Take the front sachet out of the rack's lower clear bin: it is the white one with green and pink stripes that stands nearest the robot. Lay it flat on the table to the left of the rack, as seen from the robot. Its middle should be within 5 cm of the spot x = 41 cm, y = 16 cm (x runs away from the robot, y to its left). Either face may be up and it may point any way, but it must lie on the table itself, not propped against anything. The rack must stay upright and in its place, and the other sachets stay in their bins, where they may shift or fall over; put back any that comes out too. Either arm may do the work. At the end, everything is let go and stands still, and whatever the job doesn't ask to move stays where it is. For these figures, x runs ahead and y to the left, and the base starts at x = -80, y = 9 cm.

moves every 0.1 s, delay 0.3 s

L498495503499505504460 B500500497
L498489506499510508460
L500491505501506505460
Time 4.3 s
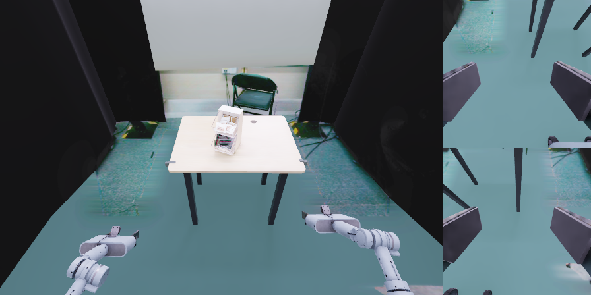C540 R600700381498573569600502502088e606650239 L399711367499573568600503499088e391650226 E500540

L500491505500507506462
L498489505499511509475
L498490506500509507492
L500495503500504503500
L502498501
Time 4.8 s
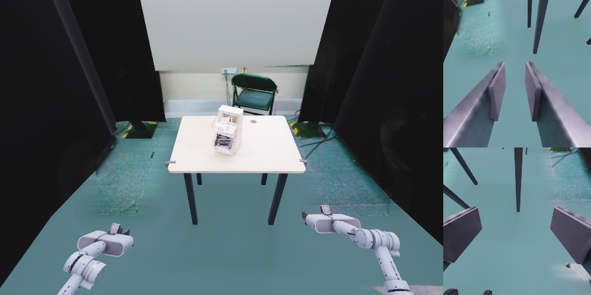C540 R600700381498573569600502502088e606650239 L397707369499575567597516484018e384649229 E500540

L502499501
L503499501
L503499501
hold
hold
L500499501e501500500
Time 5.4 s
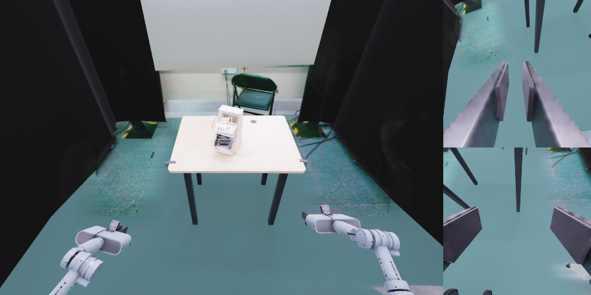C540 R600700381498573569600502502088e606650239 L397706369499575566596519481016e380648231 E500540

L498497502500502502500e501500501
L497494504500504505500e501500504
L495492506500506507500e501500507
L493489508499508509500e501500509
L492486509499510511500e501500511
L492484511499511512500e501500512
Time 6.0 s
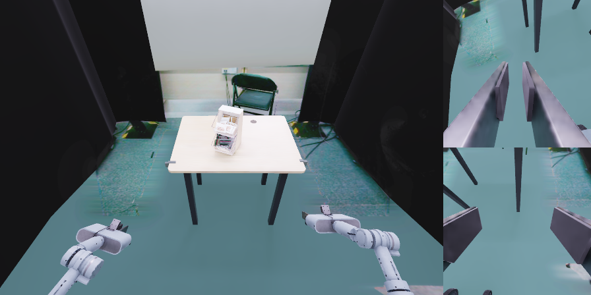C540 R600700381498573569600502502088e606650239 L396704371499575566593525474016e380648232 E500540

L491483510498512513500e501500514
L491481511498514513500e501499514
L491480511498515513500e501499515
L492480511498515514500e501499515
L492479510498515514500e502499515
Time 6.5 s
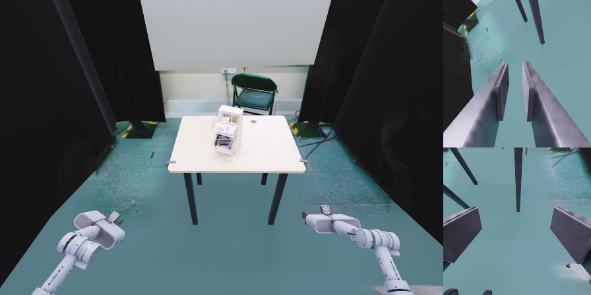C540 R600700381498573569600502502088e606650239 L392696376496576564576544453016e381648239 E500540

L493479509498515514500e502498514
L493480508498515513500e501498514
L494480508498515512500e501498514
L495481507498514512500e501498513
L496483505498513511500e501498512
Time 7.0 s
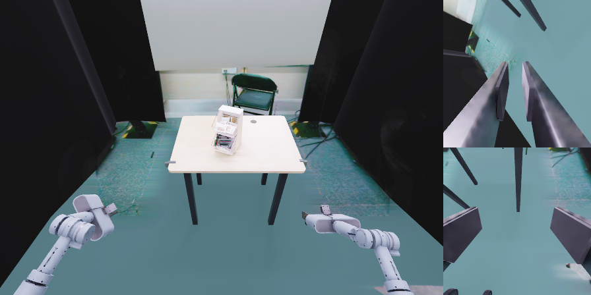C540 R600700381498573569600502502088e606650239 L388686380494578563544558432016e382647246 E500540

L497485505499512509500e501498510
L497486504499511507500e501498509
L498489503499508506500e501498508
L498492503499505505500e501499506
L499496501499504503500e500499504
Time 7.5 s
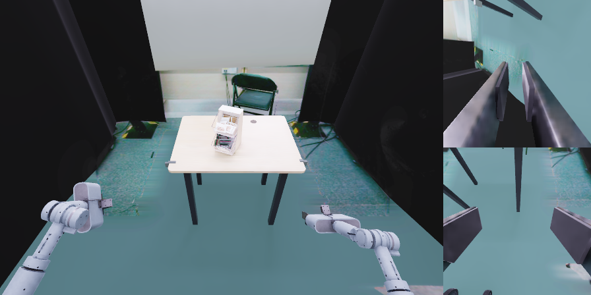C540 R600700381498573569600502502088e606650239 L385678382494579561514562422016e382646252 E500540

L500498501e500500501
hold
hold
hold
hold
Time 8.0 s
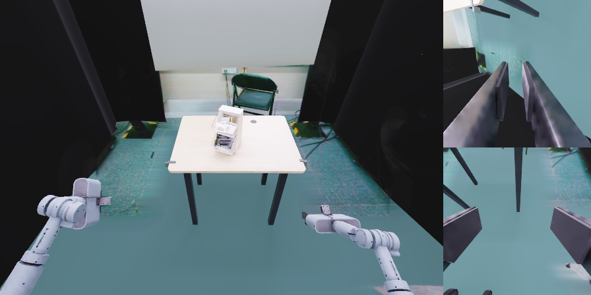C540 R600700381498573569600502502088e606650239 L385675383494579561506561421016e382646255 E500540

B505500495
B510501489
B515501484
B518501482
B519501480
B519502480
B519502480
B519502480
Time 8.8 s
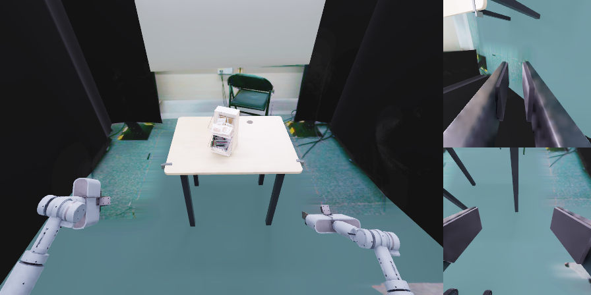C540 R599705379498573569600502501088e604654237 L384680382494579561506561421016e381650253 E500540

B519502479
B518502479
B518502479
B518502479
B519502480
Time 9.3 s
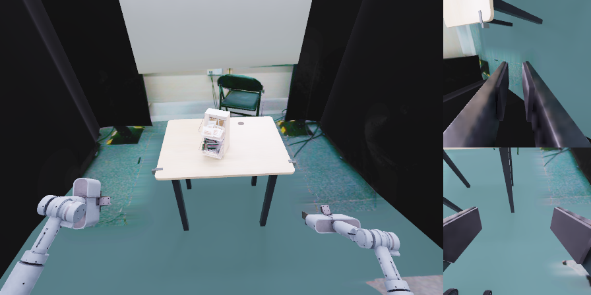C540 R597705376498573569600502501088e603654234 L382680380494579561506561421016e379650251 E500540

B519502480
B519502480
B519502479
B519502479
B519502479
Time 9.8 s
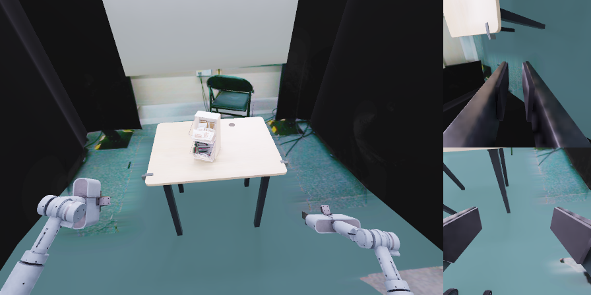C540 R598703379498573569600502501088e603652237 L383678384495579561505561421016e379648255 E500540

B519501479
B519501480
B519501480
B519501480
B519500479
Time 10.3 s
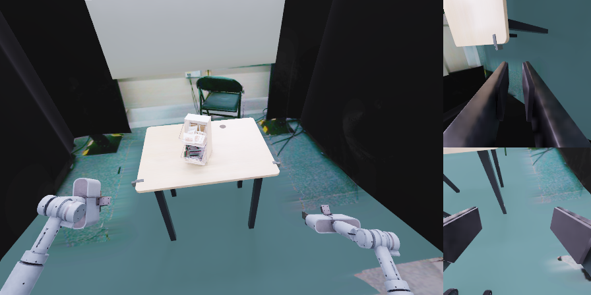C540 R599705378499573569600502500088e603654236 L383680383495579561505561421016e379650255 E500540

B519500479
B519500479
B519500479
B519500479
B519500479
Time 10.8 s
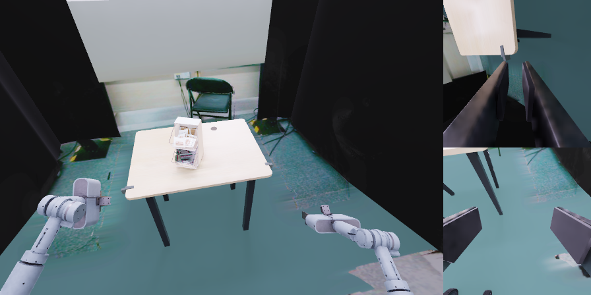C540 R596702378498573569600502501088e601652235 L381678382495579561505561421016e377648253 E500540

B519500479
B519500479
B519500480
B519501480
B519501480
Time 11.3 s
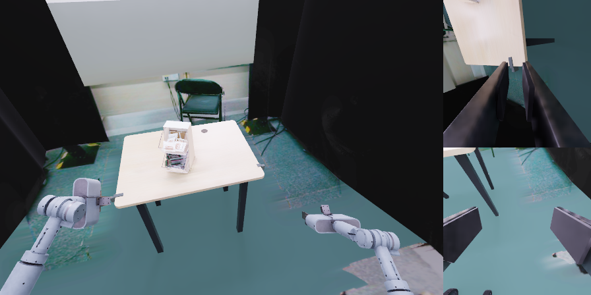C540 R600705381497573569600502502088e607654239 L384680382494579561507561421016e383650253 E500540

B519501479
B519500479
B519500479
B519500479
B519500479
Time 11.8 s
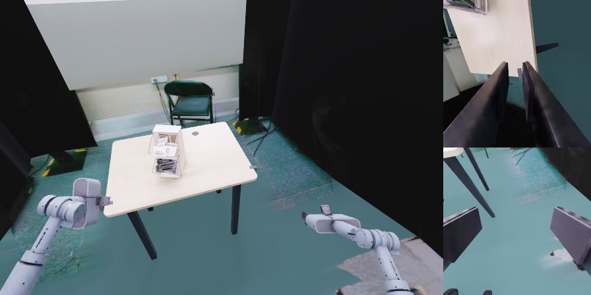C540 R601705380496573569600502504088e610655238 L386680378493579561508561421016e386651249 E500540

B519500479
B519500480
B519500480
B520501480
B520501479
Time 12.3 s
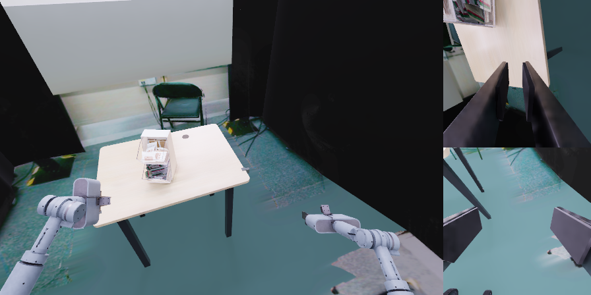C541 R599707375498573569600502501088e604656233 L383682379494579561506561421016e380652250 E500540

B520501479
B519500479
B519500479
B519500479
B519501480
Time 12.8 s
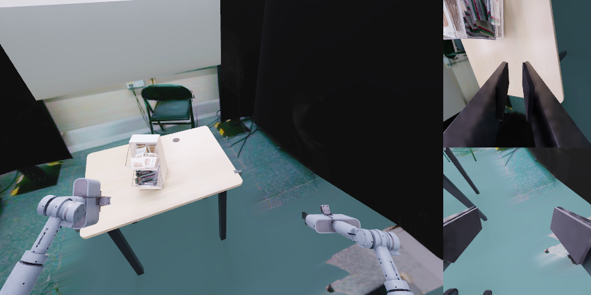C541 R597705375498573569600502500088e601654232 L382680380495579561505561421016e378651251 E500540

B519501479
B519501479
B519500479
B515500485
B510500491
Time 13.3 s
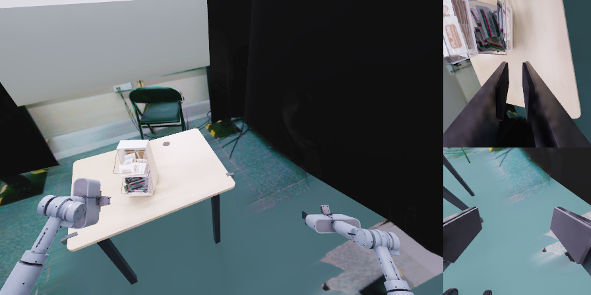C541 R601704377498573569600502502088e607653235 L385679380494579561506561421016e383649250 E500540

B505500495
hold
hold
hold
hold
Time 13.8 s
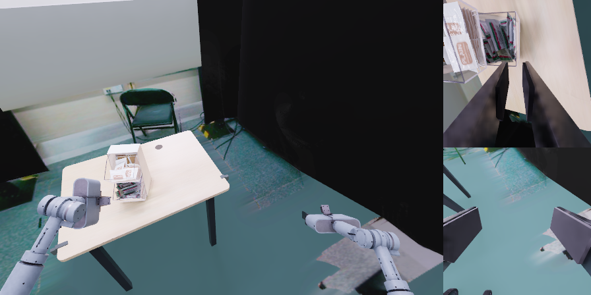C540 R596707376497573569600502503088e603656234 L380682376494579561507561421016e378652248 E500540

L501505505e499499502
L501518517e494497508
L499531528e489493515
L496539530e487491518
L493535526e488491517
L493524515e492494510
L496509506e496497504
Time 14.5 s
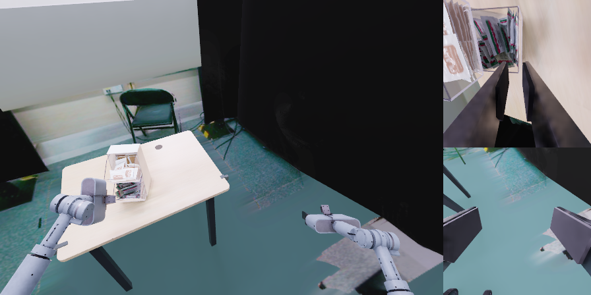C540 R596707376497573569600502503088e603656234 L380693387494579561507562422016e376650252 E500540

L499502501
hold
hold
hold
L500505503500501499500e499499502
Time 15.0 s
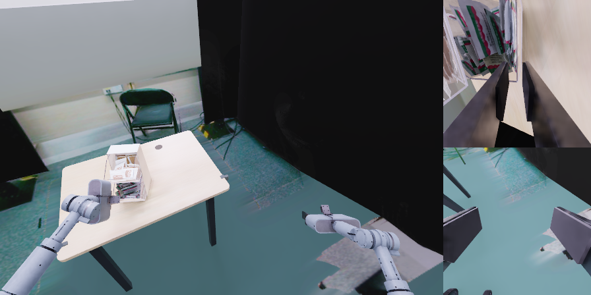C540 R596707376497573569600502503088e603656234 L378700390493579561506561421016e373648256 E500540

L500515509500501498500e499498505
L499517509e500498506
L499508505e500499503
hold
hold
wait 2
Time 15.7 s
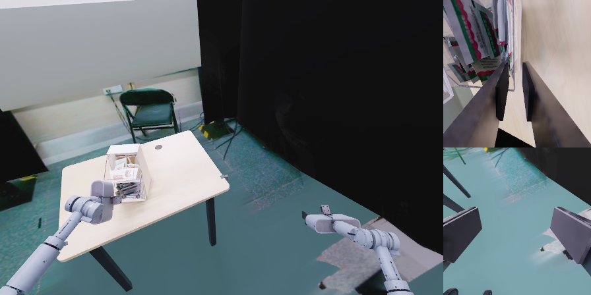C540 R596707376497573569600502503088e603656234 L378705393495579561508561421016e373648258 E500540

L500500500501500499485
L500499500501500499485
hold
hold
hold
L501496498
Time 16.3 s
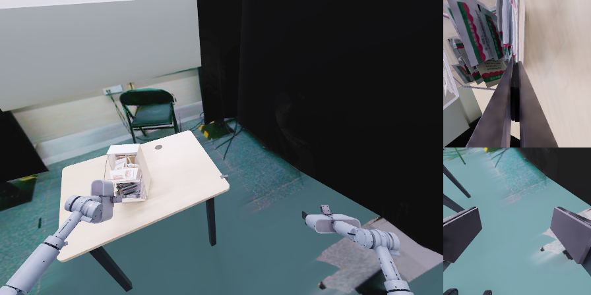C540 R596707376497573569600502503088e603656234 L379704394496579562508562422000e373648258 E500540

L501493495
L500490494
L500488494
L501488494
L501488494
L500492496
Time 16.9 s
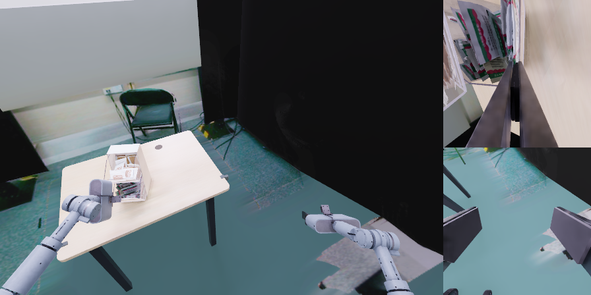C540 R596707376497573569600502503088e603656234 L379700392496578562507562422000e372648256 E500540

L500492495
L501489493
L500488493
L500488493
L500492496
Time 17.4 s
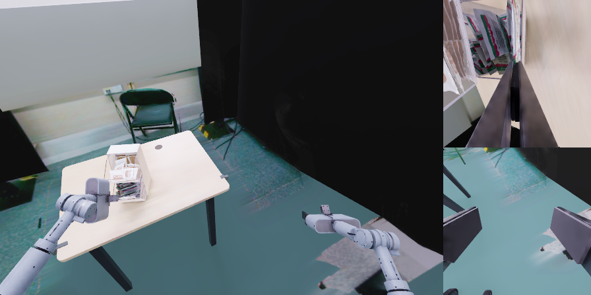C540 R596707376497573569600502503088e603656234 L379694389496578562507562422000e371648254 E500540

L500494494
L498493490
L497492488
L498495492
L498496493
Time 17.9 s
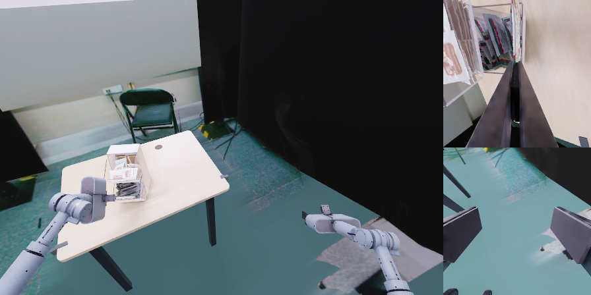C540 R596707376497573569600502503088e603656234 L379690385496578562507562422000e370649252 E500540

L498493490
L498492489
L498495493
L499499497
hold
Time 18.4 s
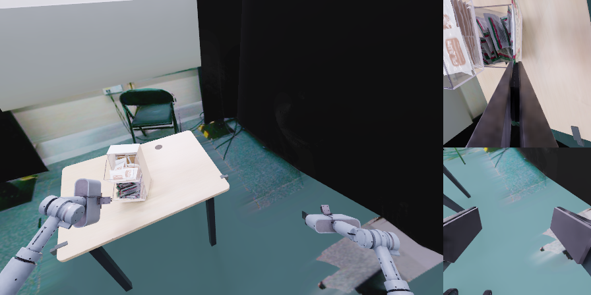C540 R596707376497573569600502503088e603656234 L378686380496578562507562422000e368649248 E500540

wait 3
L495506503499501501500e495498502
L480522510499503501500e483492503
L458537516500504500500e471486504
L435544516e463481504
L420539513501499501500e463478505
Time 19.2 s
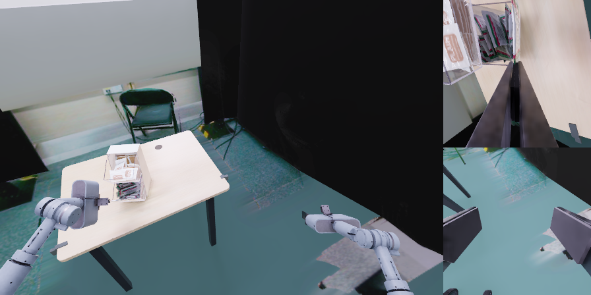C540 R596707376497573569600502503088e603656234 L375691380498579561506561421000e363647247 E500540

L423526508503497502500e469480503
L447513502502497502500e480487501
L477504500e492494501
L495501500
hold
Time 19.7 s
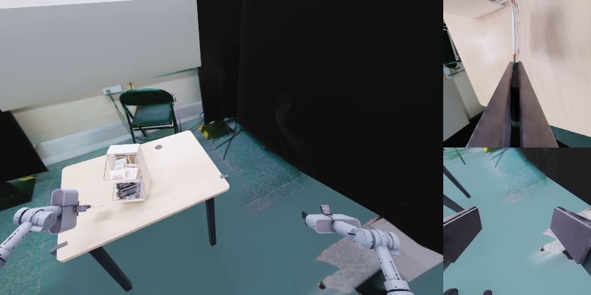C540 R595707376497573569600502503088e603656234 L340708386496577564505564423000e350639249 E500540

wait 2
L501500507502500500500
L502501513504500500500
L502501510504500500500
L501501510504500500500
L501502513505500500500
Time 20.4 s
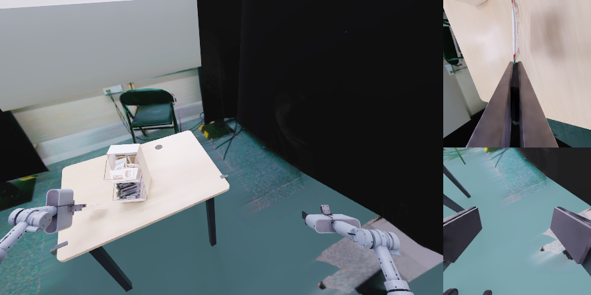C540 R596707376497573569600502503088e603656234 L339708389496575566506566425000e349638250 E500540

L502502511504500500500
L502503510503500500500
L501502513504500501500
L501502510503500501500
L502503510504500500500
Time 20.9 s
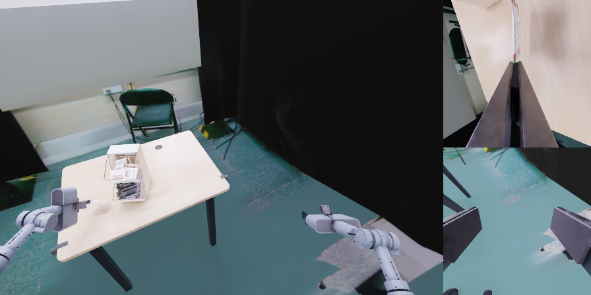C540 R596707376497573569600502503088e603656234 L340709395496569572506572431000e352640252 E500540

L502503512505500500500
L502503509
L501503509503500500500
L501503513505500500500
L501504508
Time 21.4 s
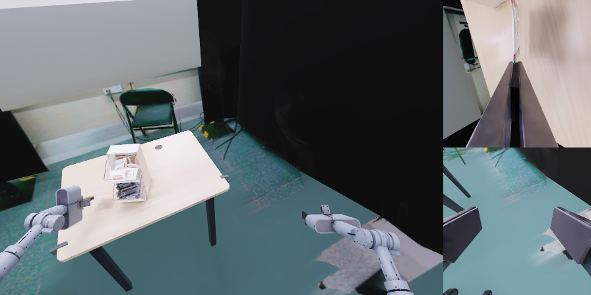C540 R596707376497573569600502503088e603656234 L341710401495564576505577436000e356641255 E500540

L502503509503500500500
L502504512504500501500
L502505512504500501500
L502505511504500500500
L501505510503500500500
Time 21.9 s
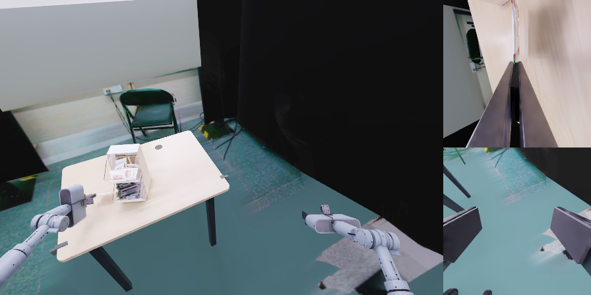C540 R596707376497573569600502503088e603656234 L341712407495558581505581442000e359641259 E500540

L501505509503500500500
L501504508
L501504506502500500500
L500503505
L501502504
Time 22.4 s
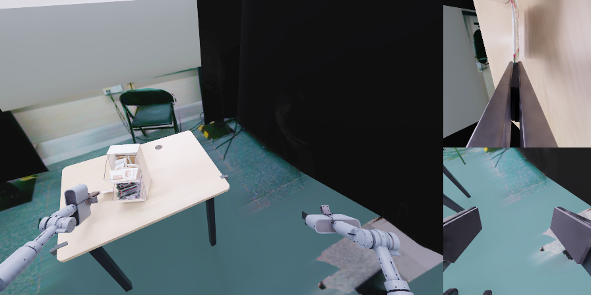C540 R596707376497573569600502503088e603656234 L341715412494553584504584447000e361640265 E500540

L501501502500501501540
L500500500500501500540
L500500500500500500526
L499500500500500500505
hold
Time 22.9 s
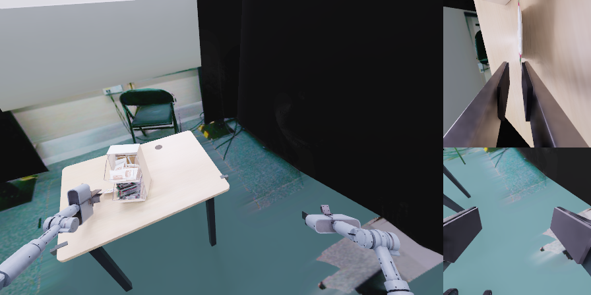C540 R596707376497573569600502503088e603656234 L342715414495552585503585448035e362639267 E500540

hold
hold
L501497496
L501494492
L501492490501500500512
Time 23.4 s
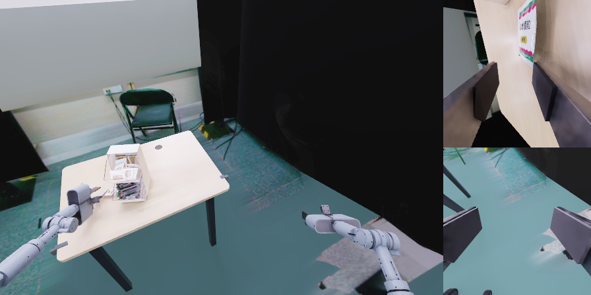C540 R596707376497573569600502503088e603656234 L342715413495552585503585448041e361639266 E500540

L501491490500500500512
L501492489
L500492489
L500496493
L500494495500500500536
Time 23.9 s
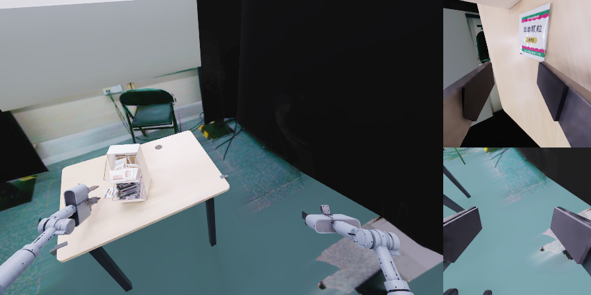C540 R596707376497573569600502503088e603656234 L343711409496552585503586448053e361642260 E500540

L501490493500500500536
L501489492500500500519
L500489492
L500489492
L500492493
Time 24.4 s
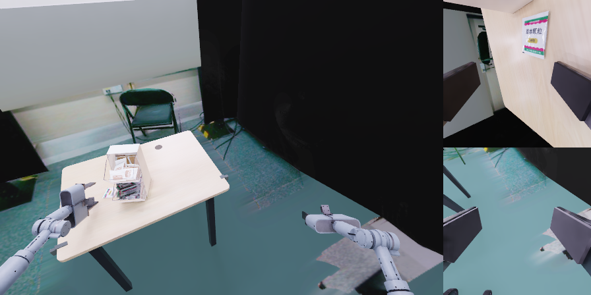C540 R596707376497573569600502503088e603656234 L343706405495552585503585448089e360644254 E500540

L501497497
hold
hold
hold
hold
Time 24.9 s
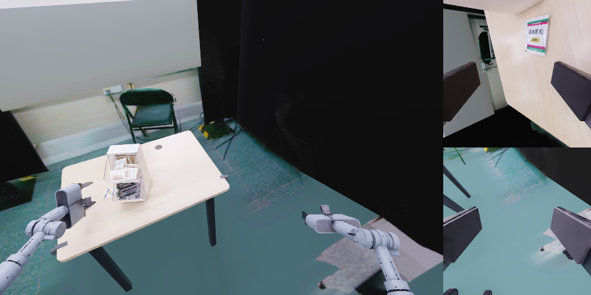C540 R596707376497573569600502503088e603656234 L343703403495552585503586448089e360644250 E500540

hold
hold
hold
hold
hold
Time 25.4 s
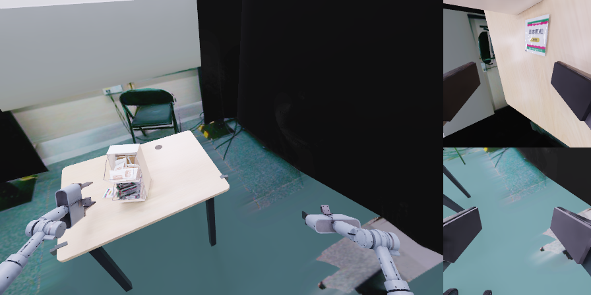C540 R596707376497573569600502503088e603656234 L343703403495552585503586448089e360644250 E500540

hold
hold
hold
hold
hold
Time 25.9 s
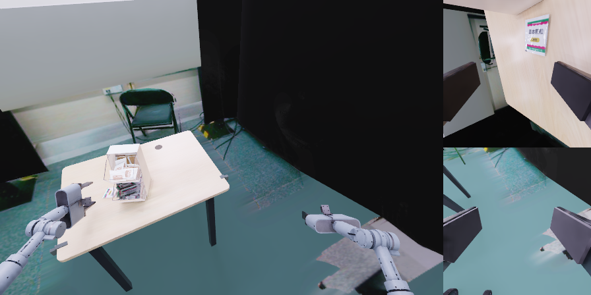C540 R596707376497573569600502503088e603656234 L343703403495552585503586448089e360644250 E500540

done
